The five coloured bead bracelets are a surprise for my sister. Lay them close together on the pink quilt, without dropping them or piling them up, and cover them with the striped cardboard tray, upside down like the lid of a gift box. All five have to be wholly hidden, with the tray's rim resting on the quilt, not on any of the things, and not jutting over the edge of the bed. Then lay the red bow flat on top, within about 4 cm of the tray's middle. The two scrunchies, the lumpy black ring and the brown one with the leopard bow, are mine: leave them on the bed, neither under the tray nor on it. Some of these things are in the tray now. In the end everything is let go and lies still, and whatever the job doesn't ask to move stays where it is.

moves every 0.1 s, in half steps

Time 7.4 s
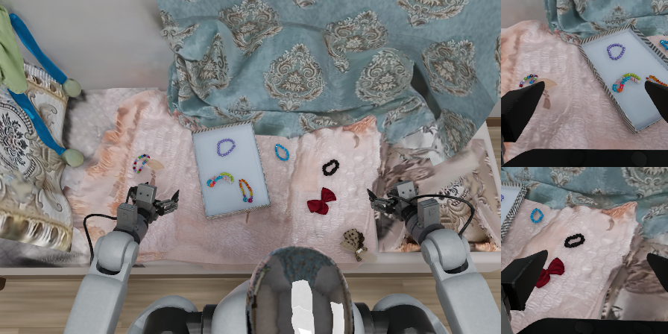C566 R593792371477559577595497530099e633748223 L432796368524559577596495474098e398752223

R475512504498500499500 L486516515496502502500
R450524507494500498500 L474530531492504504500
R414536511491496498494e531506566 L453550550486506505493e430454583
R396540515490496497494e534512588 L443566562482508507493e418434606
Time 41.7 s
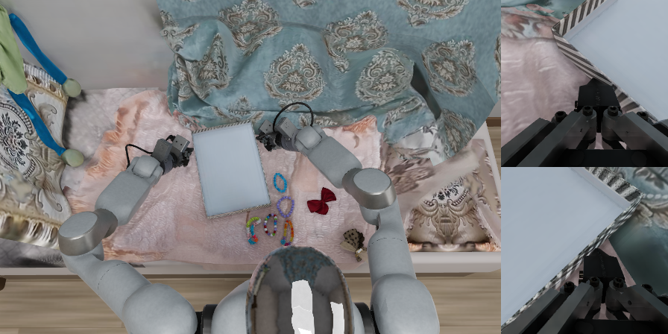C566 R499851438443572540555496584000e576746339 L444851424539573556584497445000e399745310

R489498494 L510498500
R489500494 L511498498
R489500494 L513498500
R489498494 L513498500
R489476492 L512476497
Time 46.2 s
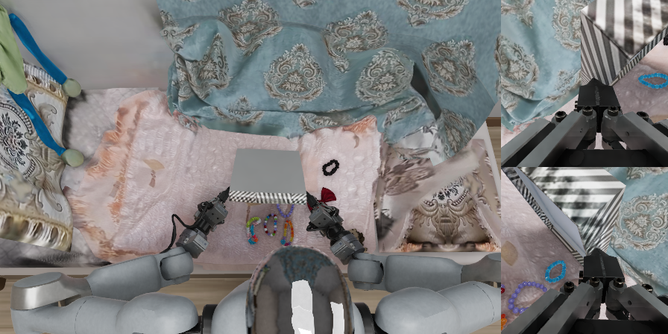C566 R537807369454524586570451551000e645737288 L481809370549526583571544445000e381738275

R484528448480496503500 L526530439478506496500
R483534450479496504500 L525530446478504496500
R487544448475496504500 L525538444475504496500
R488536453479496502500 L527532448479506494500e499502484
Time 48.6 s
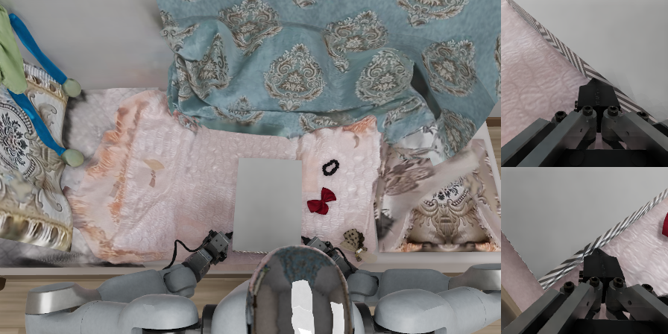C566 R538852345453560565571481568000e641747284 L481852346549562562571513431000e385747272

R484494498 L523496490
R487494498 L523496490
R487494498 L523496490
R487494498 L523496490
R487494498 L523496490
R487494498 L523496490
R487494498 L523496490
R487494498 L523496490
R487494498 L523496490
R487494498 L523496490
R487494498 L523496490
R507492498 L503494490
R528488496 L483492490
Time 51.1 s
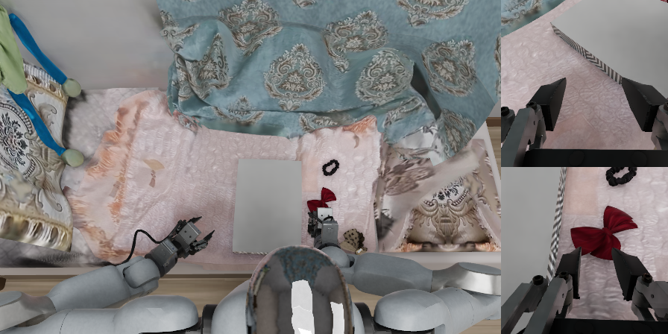C566 R554840364506572569600497493035e632759286 L463822345551561560570511429059e375714262

R521504548489550504513e440560510 L503496502
R524502551489550504510e436560509 L500496503
R525504546490548503513 L500496503
R525506544490546503509 L500496503
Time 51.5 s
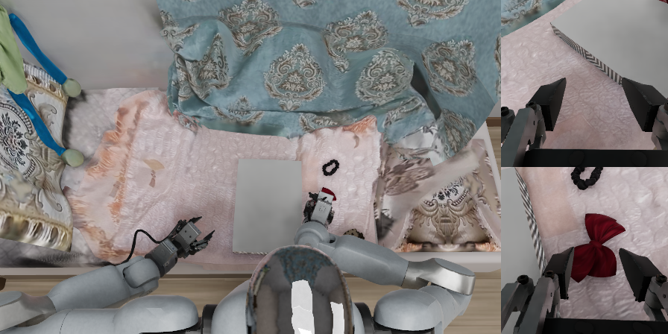C566 R557841371524577559593499463049e621769289 L463822345551561560570511429059e375714262

R520504537493536502509 L500496503
R519500532496528502505 L500496503
R514502515497514500500e473522490
R509500504e488514486
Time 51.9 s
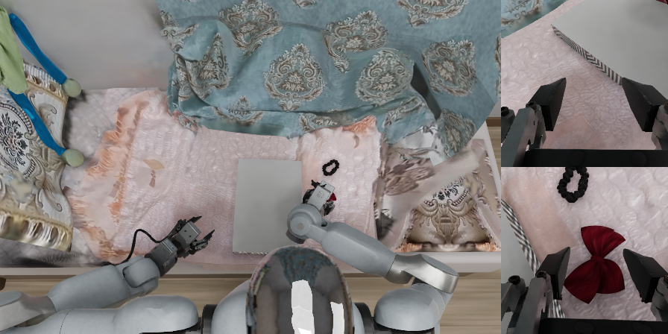C566 R560841377533580550584499446057e612774291 L463822345551561561570511429059e375714262

R508504496
R509500502
R508498503
R507500500
R507500500
R507500500
R507500500
R507500500
R506500502
R506500502
R504500501
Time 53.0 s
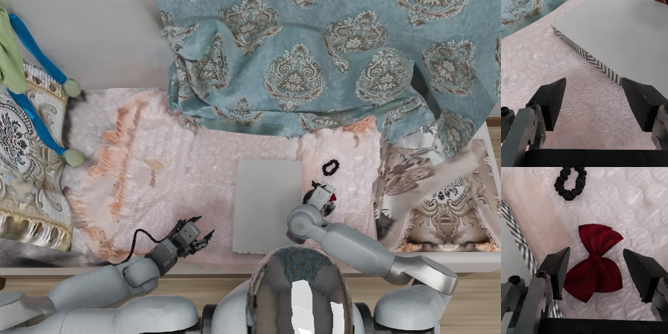C566 R560842377533580550584499446057e612775290 L463822345551561561570511429059e375714262

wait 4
R505516504
R508536506500498497500
R509548502e486514482
R504550498497498498500e481518478
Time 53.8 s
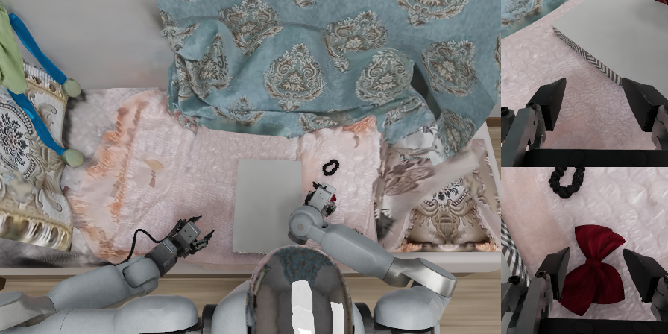C566 R562847378534579551585498447057e611776289 L463822345551561561570511429059e375714262

R499546494
R501538498
R497526498499500502479
R495516496499500502479
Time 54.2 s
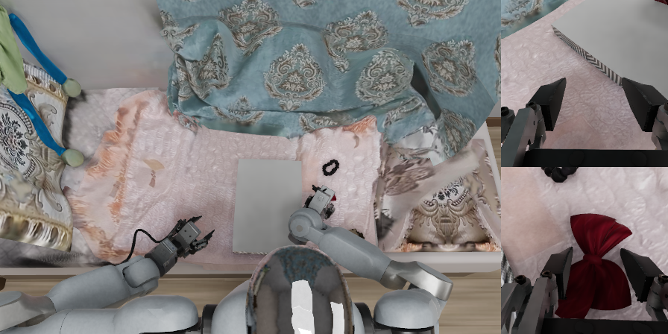C566 R563854378534580550585497447045e609778287 L463822345551561561570511429059e375714262

R494506498500500500460
R495504496500500500460e492508491
R495502496499500502471e493508490
R495504496499500502487
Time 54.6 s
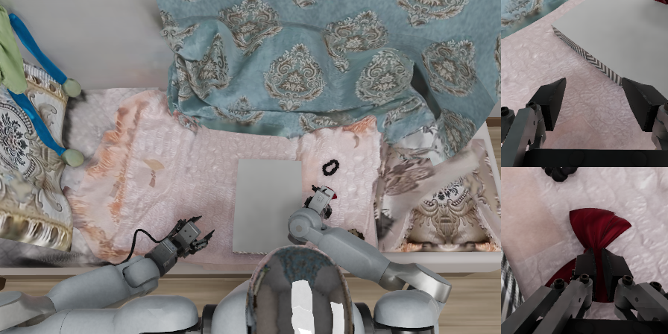C566 R563854378534580550585497447005e608779286 L463822345551561561570511429059e375714262

R495504496499500502490
R495504496
R495504496
R495504496
R495482496500494500500
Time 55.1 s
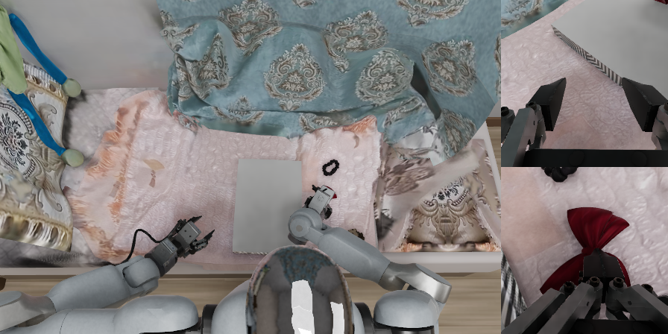C566 R563854378534580550585496448000e609778286 L463822345551561561570511429059e375714262

R495462496500488500500
R497436500500482500500
R496422502502480501500
R495428504503484502500e531484486
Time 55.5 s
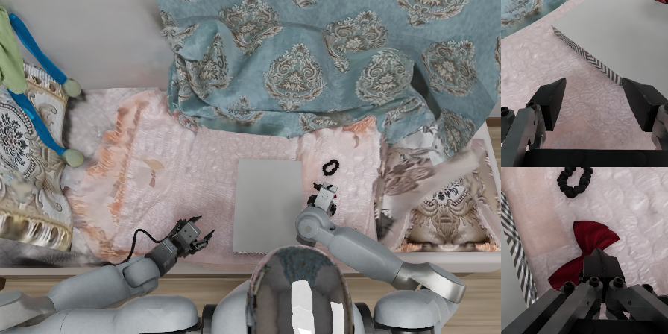C566 R562842378528580553591496458000e615774285 L463822345551561561570511429059e375714262

R496444502502486501500e519492484
R498472499499492502500
R500490500
hold
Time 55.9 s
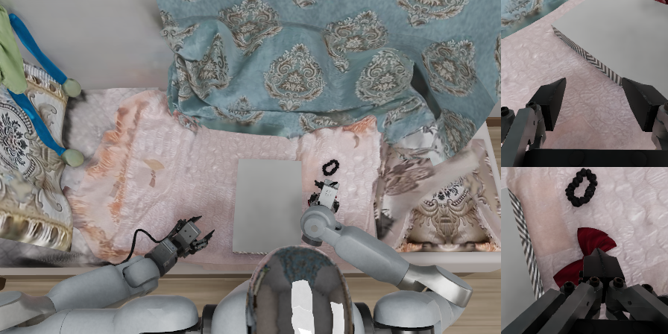C566 R562837378525580554593496463000e617773284 L463822345551561561570511429059e375714262

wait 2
R497506500499504502514
R498514503495508504510
R496522505490512507526
R500524507487514508519
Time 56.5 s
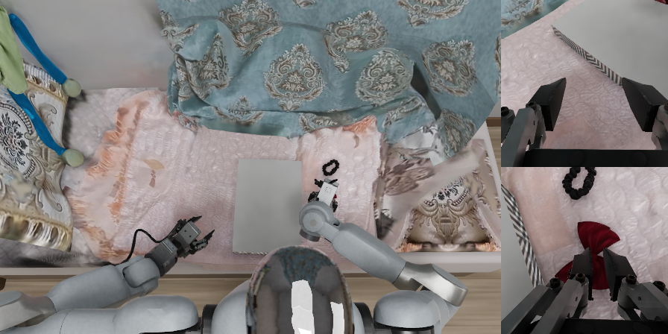C566 R561840378525583549591497459015e615775285 L463822345551561561570511429059e375714262

R500526507487514508531
R498528509487516508522
R500530507488514506524
R500530507491510506514
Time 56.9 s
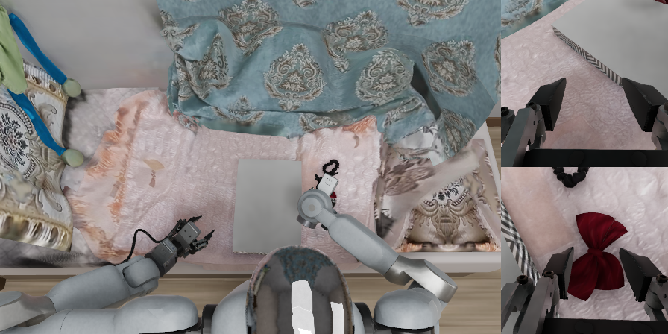C566 R561847379524589538586498449052e610777288 L463822345551561561570511429059e375714262

R500532503496506502508
R500532503
R498534499
R501536496
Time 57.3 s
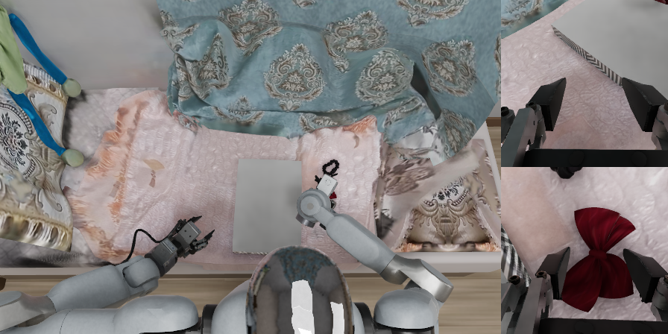C566 R561852379524590537585498448057e608778288 L463822345551561561570511429059e375714262

R500528497500500500483
R500518497500500500483
R498508499500500500460
R496508495499500502460
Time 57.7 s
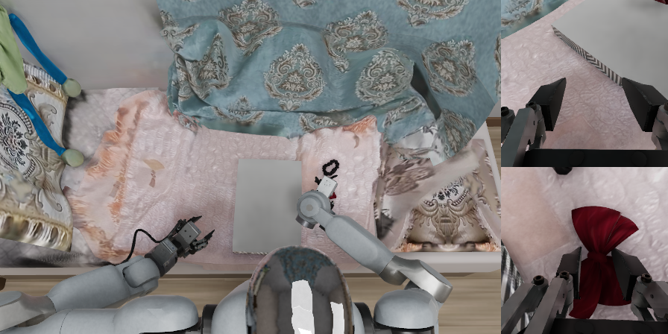C566 R562855380525589537585498448033e608778288 L463822345551561561570511429059e375714262

R495508494497500500468
R496506495497500500485
R496506495499500502487
R496506495499500502487
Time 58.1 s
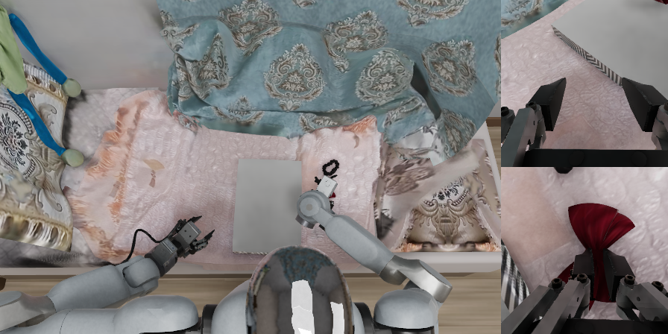C566 R561855380525590537585498448013e607778288 L463822345551561561570511429059e375714262

R496506495499500502487
R496484495497494500490
R496462495498490499490
R499432502503486500490e524488495
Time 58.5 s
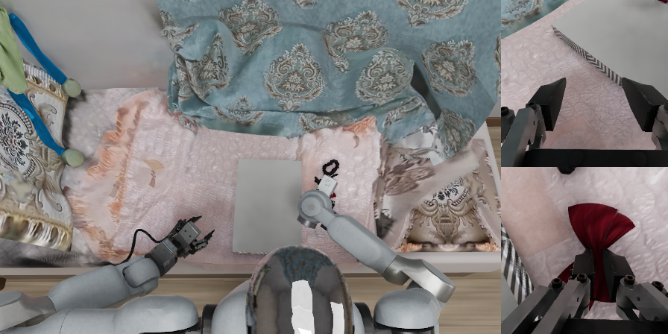C566 R561851378523590537588497452013e610777288 L463822345551561561570511429059e375714262

R498418503502484501490
R500428503502486501490
R498442506502490501490
R500470503
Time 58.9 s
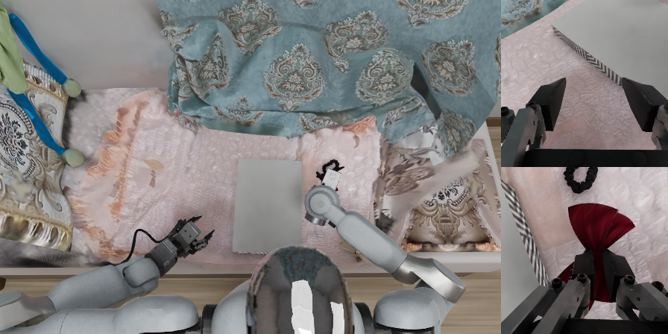C566 R561838379519590539592498460013e614774288 L463822345551561561570511429059e375714262

R499488504
hold
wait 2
R475500496500490500490
R449500494500480500490
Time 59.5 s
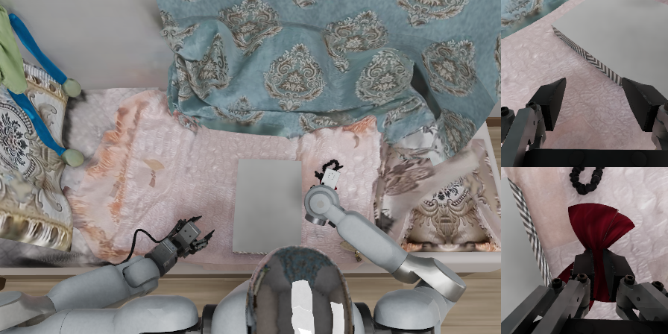C566 R558838379518590540593497464013e613774289 L463822345551561561570511429059e375714262

R410498493502470501490
R389498492502462501490
R377498488500458500490
R378498489500458500490
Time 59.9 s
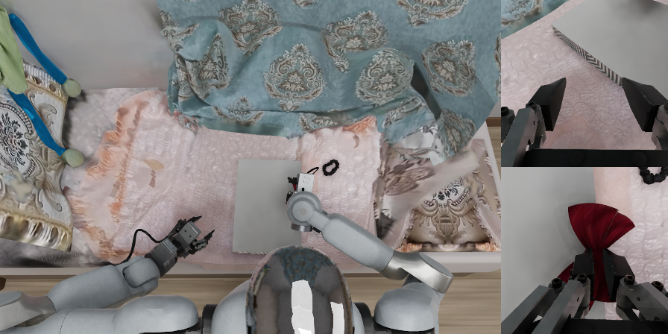C566 R535837377506590543600498491013e607776294 L463822345551561561570511429059e375714262

R377500491500458500490e468488559
R380502490500458500490e470482567
R405518494501466498490
R430538493500476500490
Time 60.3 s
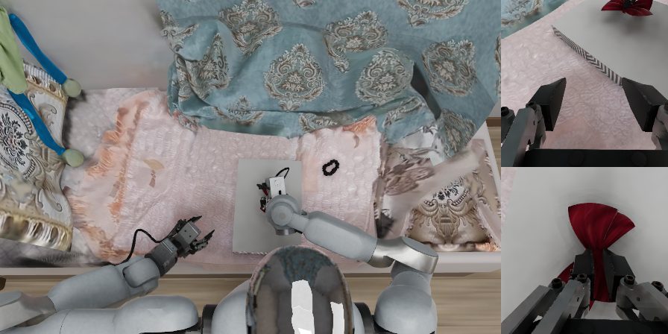C566 R514838375495590544599498516013e602774303 L463822345551561561570511429059e375714262

R469546494498488499490e492484531
R493542500e503480532
R504522505502500497520
R504510501501500498520
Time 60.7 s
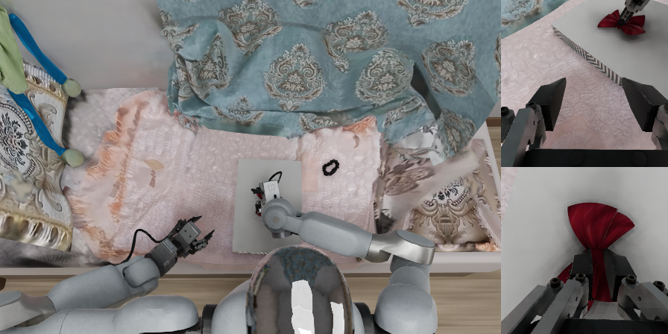C566 R509845375492590543598498521021e601772308 L463822345551561561570511429059e375714262

R503504500498500499516
R507506500500500497506
R507506500
R506506499
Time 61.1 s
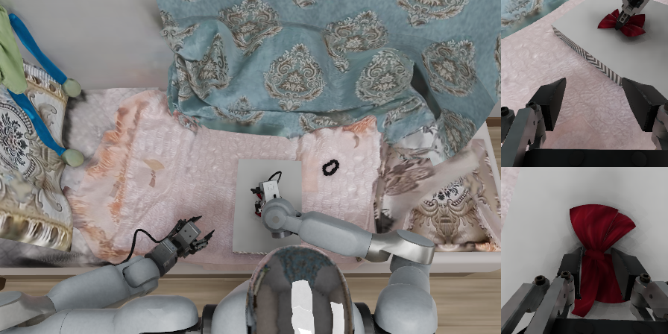C566 R509845375492590543598498522031e600772308 L463822345551561561570511429059e375714262

R506506499
R506506499
R506506499485502496518
R506506499472502494518
R508506503469502492512e480466557
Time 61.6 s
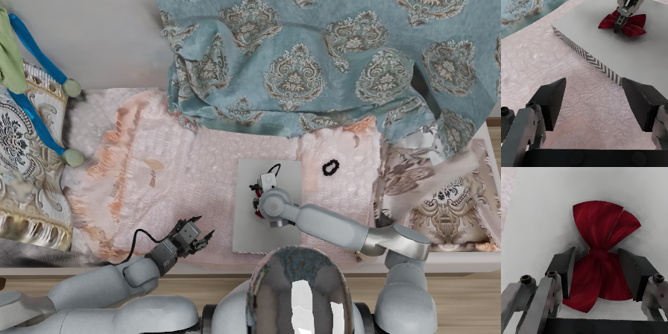C566 R508845374494595531598499522047e597770312 L463822345551561561570511429059e375714262

R511504508470502493500e481456566
R513504510478500493500
R511504508483500492500
R510480503492500497500e504464535
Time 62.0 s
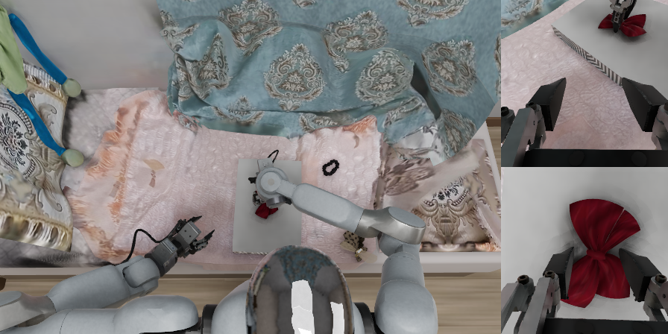C566 R509845373497599515598499522048e595764321 L463822345551561561570511429059e375714262

R513454502e525452536
R526416495510500500500
R532396481513500502500
R534392471512498504500e572446504
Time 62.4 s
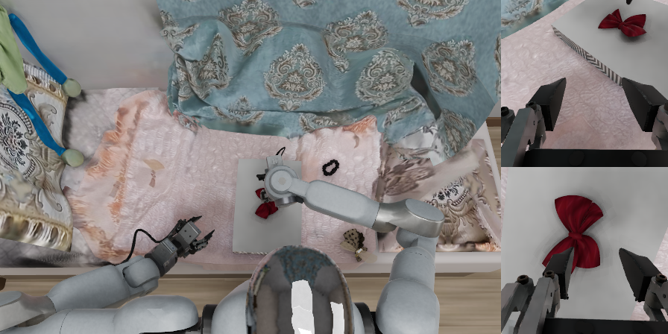C566 R516833372499598519598497520049e602757324 L463822345551561561570511429059e375714262

R535392474514498505500e571434508
R530414480513496502500
R520440480509496502500
R507468488e521470506
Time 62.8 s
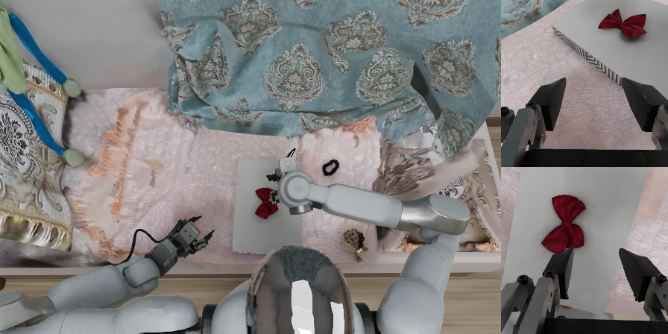C566 R523815367497596526598498521049e614747324 L463822345551561561570511429059e375714262

R501486498e511476508
hold
hold
hold
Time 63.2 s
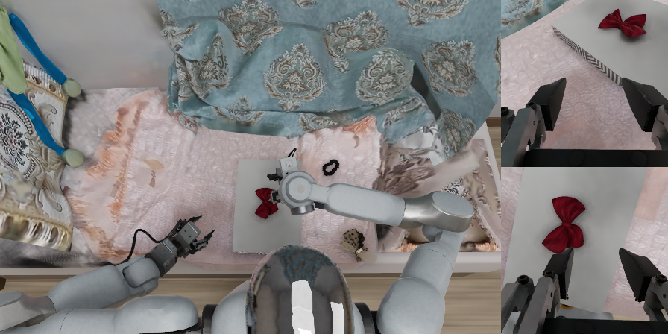C566 R523814367496596527598498521049e615745325 L463822345551561561570511429059e375714262

hold
hold
hold
hold
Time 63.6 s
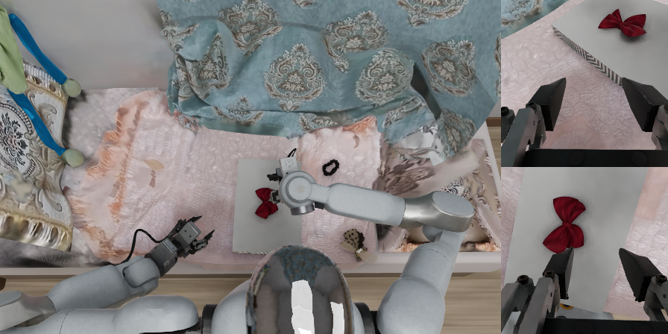C566 R523814367496596527598498521049e615744325 L463822345551561561570511429059e375714262

hold
hold
hold
hold
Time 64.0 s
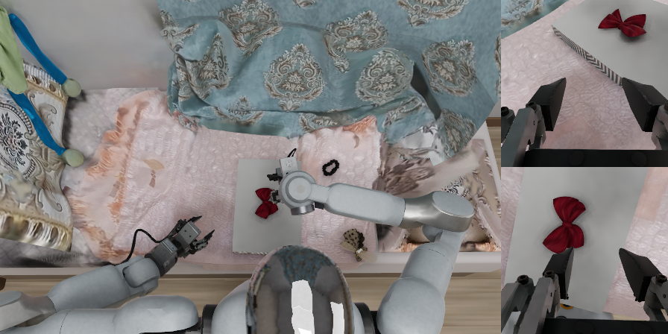C566 R523814367496596527598498521049e615744325 L463822345551561561570511429059e375714262

hold
hold
hold
hold
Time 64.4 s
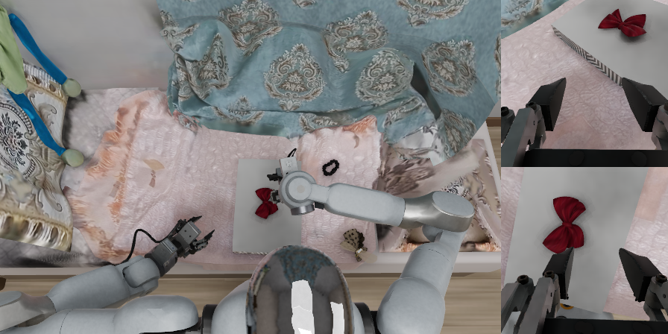C566 R523814367496596527598498521049e615744325 L463822345551561561570511429059e375714262

done
